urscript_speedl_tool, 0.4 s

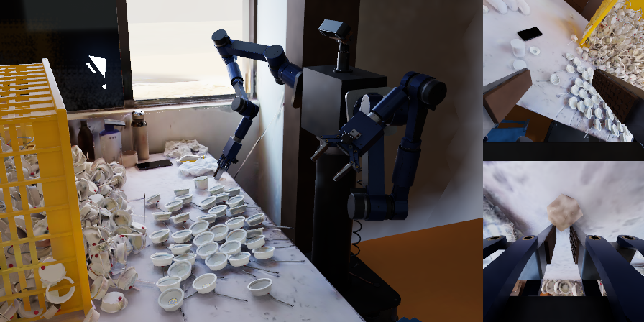R -107 826 2075, -47 87 -11, 23 0 -97, 18. L 215 476 1237, -72 65 -25, -61 -40 68, 75. Camera 845, 0 34 94, 100 0 0

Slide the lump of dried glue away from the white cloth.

speedl(in_tool([0.013, -0.001, -0.008, 0.00, 0.00, 0.00]), a=5) # right
rq_move(196) # right
speedl(in_tool([0.000, 0.000, 0.000, 0.00, 0.00, 0.00]), a=5) # left
rq_move(1) # left
